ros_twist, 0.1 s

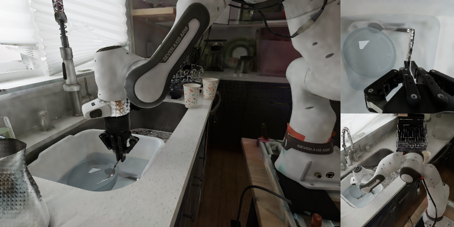R 587 186 -49, 5 -5 -100, -100 1 -5, 8. Camera 296 625 305, 25 -90 -37, -96 -26 0

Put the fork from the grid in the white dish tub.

twist: {linear: {x: -0.008, y: 0.006, z: -0.083}, angular: {x: -0.03, y: 0.05, z: 0.13}}
gripper: {position: 0.000}
